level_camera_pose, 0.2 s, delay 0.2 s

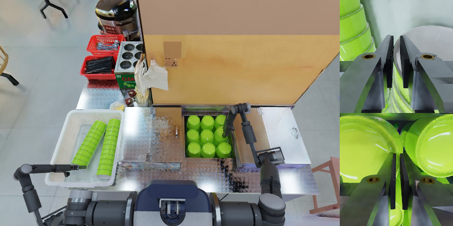R 381 1341 657, 2 100 -3, -1 -3 -100, 4. L -594 1308 415, 56 78 28, -83 54 15, 7. Camera 1390, -1 84 54, 100 1 0
R595835414502600497499497400004 L351827354556578528417554515007

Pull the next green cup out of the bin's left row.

R595835414502600497499497400000 L351827353555579526417554514000
